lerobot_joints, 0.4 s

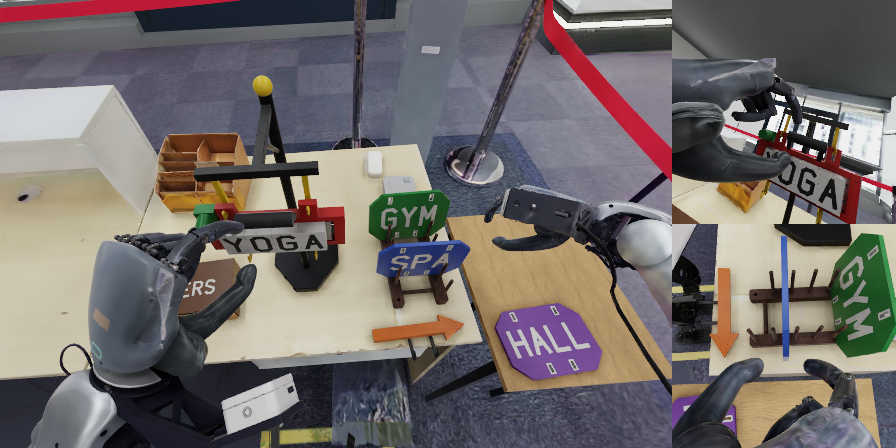R joints -48 -34 33 -53 18 30 -19, 517 -311 191, 0 53 -85, 100 0 0, 36, tips 72 95 128, 60 140 130, 38 110 68, 21 117 74, -1 120 70. L joints -14 7 -37 -116 -79 9 9, 379 60 388, 79 -54 -29, -37 -5 -93, 41, tips 54 -94 137, 44 -150 138, 17 -115 74, -1 -124 83, -22 -128 77. Camera 227 -36 638, 58 0 -82, -4 -100 -3
{"right_j1.pos": -47.6, "right_j2.pos": -34.5, "right_j3.pos": 33.4, "right_j4.pos": -53.5, "right_j5.pos": 18.3, "right_j6.pos": 30.2, "right_j7.pos": -19.1, "right_grip.pos": 35, "right_thumb_x.pos": 72.3, "right_thumb_y.pos": 95.3, "right_thumb_z.pos": 128.5, "right_index_x.pos": 60.3, "right_index_y.pos": 140.3, "right_index_z.pos": 129.9, "right_middle_x.pos": 37.6, "right_middle_y.pos": 110.2, "right_middle_z.pos": 68.0, "right_ring_x.pos": 20.6, "right_ring_y.pos": 116.6, "right_ring_z.pos": 74.0, "right_little_x.pos": -0.9, "right_little_y.pos": 119.9, "right_little_z.pos": 69.7, "left_j1.pos": -14.3, "left_j2.pos": 6.7, "left_j3.pos": -36.7, "left_j4.pos": -115.9, "left_j5.pos": -78.8, "left_j6.pos": 8.7, "left_j7.pos": 8.9, "left_grip.pos": 39, "left_thumb_x.pos": 54.3, "left_thumb_y.pos": -94.2, "left_thumb_z.pos": 136.5, "left_index_x.pos": 43.6, "left_index_y.pos": -150.5, "left_index_z.pos": 137.8, "left_middle_x.pos": 16.9, "left_middle_y.pos": -115.4, "left_middle_z.pos": 74.2, "left_ring_x.pos": -0.8, "left_ring_y.pos": -124.4, "left_ring_z.pos": 83.4, "left_little_x.pos": -22.3, "left_little_y.pos": -127.9, "left_little_z.pos": 77.2}

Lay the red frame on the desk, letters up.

{"right_j1.pos": -47.6, "right_j2.pos": -34.5, "right_j3.pos": 33.4, "right_j4.pos": -53.5, "right_j5.pos": 18.3, "right_j6.pos": 30.2, "right_j7.pos": -19.1, "right_grip.pos": 39, "right_thumb_x.pos": 72.3, "right_thumb_y.pos": 95.7, "right_thumb_z.pos": 128.3, "right_index_x.pos": 60.3, "right_index_y.pos": 140.2, "right_index_z.pos": 129.9, "right_middle_x.pos": 37.6, "right_middle_y.pos": 110.2, "right_middle_z.pos": 68.0, "right_ring_x.pos": 20.6, "right_ring_y.pos": 116.6, "right_ring_z.pos": 74.0, "right_little_x.pos": -0.9, "right_little_y.pos": 119.9, "right_little_z.pos": 69.7, "left_j1.pos": -18.3, "left_j2.pos": 9.3, "left_j3.pos": -39.9, "left_j4.pos": -115.9, "left_j5.pos": -80.7, "left_j6.pos": 7.2, "left_j7.pos": 12.5, "left_grip.pos": 39, "left_thumb_x.pos": 54.3, "left_thumb_y.pos": -93.9, "left_thumb_z.pos": 136.6, "left_index_x.pos": 43.7, "left_index_y.pos": -151.2, "left_index_z.pos": 138.0, "left_middle_x.pos": 16.9, "left_middle_y.pos": -115.4, "left_middle_z.pos": 74.2, "left_ring_x.pos": -0.8, "left_ring_y.pos": -124.4, "left_ring_z.pos": 83.4, "left_little_x.pos": -22.3, "left_little_y.pos": -127.9, "left_little_z.pos": 77.2}
